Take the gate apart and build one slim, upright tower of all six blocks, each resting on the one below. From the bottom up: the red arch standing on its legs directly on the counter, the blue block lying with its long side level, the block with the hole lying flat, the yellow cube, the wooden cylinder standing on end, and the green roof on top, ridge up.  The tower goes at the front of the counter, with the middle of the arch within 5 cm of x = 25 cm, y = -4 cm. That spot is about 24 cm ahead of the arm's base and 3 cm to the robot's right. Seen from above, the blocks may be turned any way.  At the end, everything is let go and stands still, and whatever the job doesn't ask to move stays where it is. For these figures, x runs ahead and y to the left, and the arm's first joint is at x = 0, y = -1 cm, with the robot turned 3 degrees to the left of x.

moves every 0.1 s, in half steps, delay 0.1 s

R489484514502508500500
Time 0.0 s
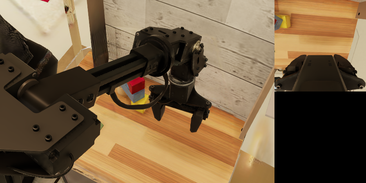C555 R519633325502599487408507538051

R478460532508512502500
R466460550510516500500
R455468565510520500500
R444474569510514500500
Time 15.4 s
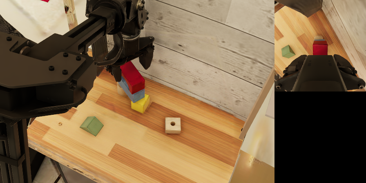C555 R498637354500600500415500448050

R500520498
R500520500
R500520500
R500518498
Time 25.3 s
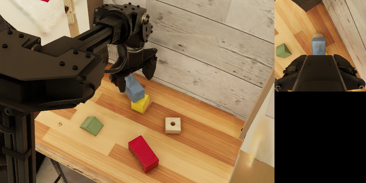C555 R500643352499600498416499446050

R491492506
R495494505
R500498502
hold
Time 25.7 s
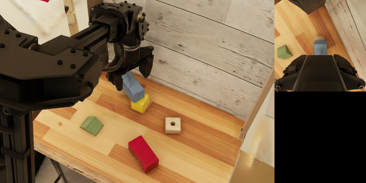C555 R498643353499600499417499445050

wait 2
R496510497
R495520493
R496516497
R497516495
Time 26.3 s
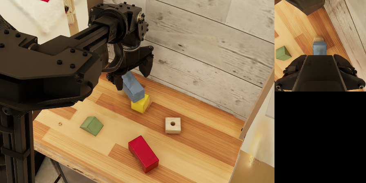C555 R498643354500600501417500444050

R500518498
R499522496
R498522498
R498522498
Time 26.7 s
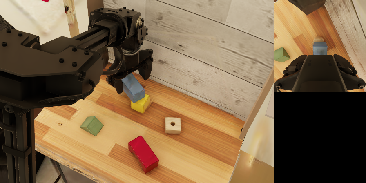C555 R498645353500600501417501444050

R501520496
R499516496
R498508498
R499506496
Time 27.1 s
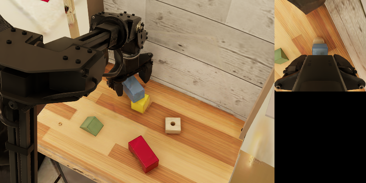C555 R498648353500600501417501444050

R499506496
R498506498
R498504500
R498504498
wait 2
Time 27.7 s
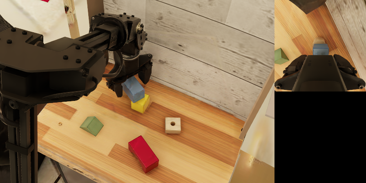C555 R498649353500600500417500444050

hold
hold
R500500500500502500466
R500500500500500500466
R500498500500500500478
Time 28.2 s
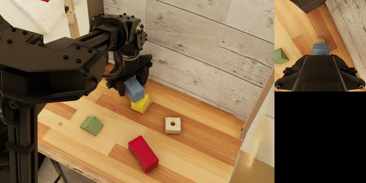C555 R498649353500600500417500444032

R502500500500502500490
R500500500500500500490
R500500500500500500490
R504478489
R504460478
R511460455
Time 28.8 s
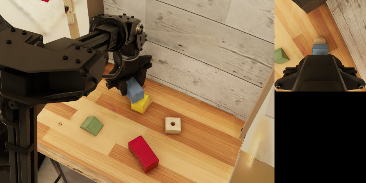C555 R498648352500600499417500444027

R522464439
R530470428
R532476427502506500490
R543480423502510498490
